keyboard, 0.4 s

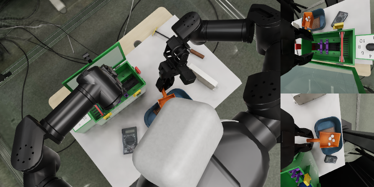R 102 1122 233, -16 87 -46, -88 -34 -34, 18. L -89 1039 238, 17 98 14, -61 0 79, 52. Camera 1222, 0 98 19, 100 0 0

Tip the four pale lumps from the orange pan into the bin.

R> a3 r4 s1 i3 q1 j1 x16 L> z2
